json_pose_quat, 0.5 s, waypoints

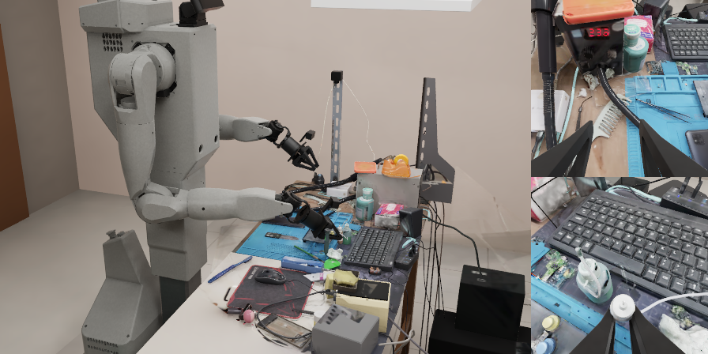R 593 18 43, 72 38 -59, 46 -89 -2, 13. L 418 333 165, 81 -3 -58, -3 -100 0, 44. Camera 975 -1712 894, -33 88 -34, 94 35 0
{"right": {"position": [0.593, 0.018, 0.043], "rotation": [0.113, -0.867, -0.205, -0.440], "gripper": 0.013}, "left": {"position": [0.418, 0.333, 0.165], "rotation": [0.008, 0.890, -0.014, 0.456], "gripper": 0.044}}

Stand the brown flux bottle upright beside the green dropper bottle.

{"right": {"position": [0.595, 0.019, 0.035], "rotation": [0.112, -0.867, -0.209, -0.439], "gripper": 0.007}, "left": {"position": [0.418, 0.333, 0.166], "rotation": [0.009, 0.890, -0.011, 0.456], "gripper": 0.043}}
